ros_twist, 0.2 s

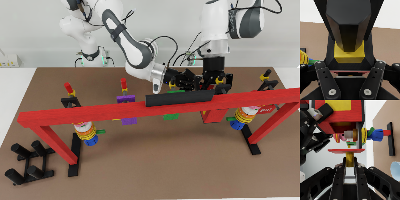R 540 205 267, 40 92 -1, -1 -1 -100, 19. L 643 219 308, 65 5 -76, 8 -100 0, 67. Camera 1047 -42 876, -58 3 -81, 3 100 2

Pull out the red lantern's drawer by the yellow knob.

right_twist: {linear: {x: -0.019, y: -0.002, z: 0.001}, angular: {x: 0.00, y: 0.00, z: 0.00}}
right_gripper: {position: 0.000}
left_twist: {linear: {x: 0.000, y: 0.000, z: 0.000}, angular: {x: 0.00, y: 0.00, z: 0.00}}
left_gripper: {position: 0.026}
